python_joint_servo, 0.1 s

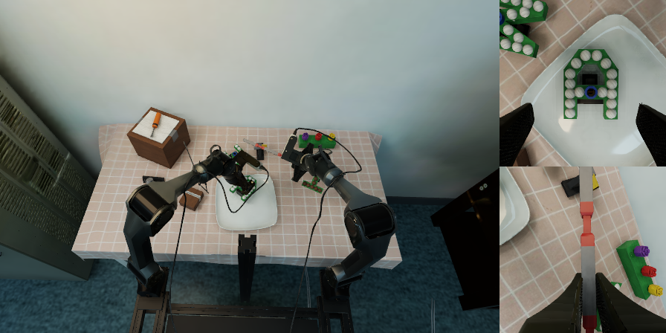R joints 17 93 -60 -9 26 -44, 398 -186 147, 57 11 -81, 78 -39 49, 12. L joints -37 104 -75 -2 45 1, 329 31 112, 27 -19 -94, -62 -78 -2, 99. Camera -190 -1 1019, 54 -1 -84, 1 -100 2
right.servo_j([0.301, 1.620, -1.052, -0.159, 0.458, -0.777])
right.gripper.move(0.012)
left.servo_j([-0.651, 1.807, -1.317, -0.037, 0.786, 0.017])
left.gripper.move(0.099)

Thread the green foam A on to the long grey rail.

right.servo_j([0.304, 1.582, -1.068, -0.167, 0.470, -0.769])
right.gripper.move(0.000)
left.servo_j([-0.659, 1.822, -1.333, -0.050, 0.800, 0.015])
